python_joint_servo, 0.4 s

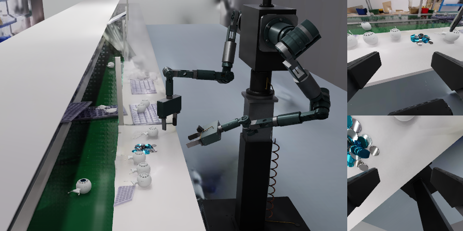R joints -79 111 85 -83 -20 96 50, 488 -135 101, 0 0 -100, -68 -73 0, 80. L joints -48 -106 127 -95 108 22 -81, 400 94 107, 87 -20 -45, -21 -98 2, 80. Torso joints 196. Base. Camera 602 1783 860, -7 -94 -34, -100 7 0
right.servo_j([-1.375, 1.944, 1.486, -1.442, -0.352, 1.674, 0.877])
right.gripper.move(0.080)
left.servo_j([-0.832, -1.854, 2.216, -1.650, 1.892, 0.390, -1.421])
left.gripper.move(0.080)
torso.move(0.196)
base.move(0.000, 0.000, 0.000)

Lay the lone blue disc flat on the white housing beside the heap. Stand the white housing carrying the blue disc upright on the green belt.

base.move(0.019, 0.004, 0.000)
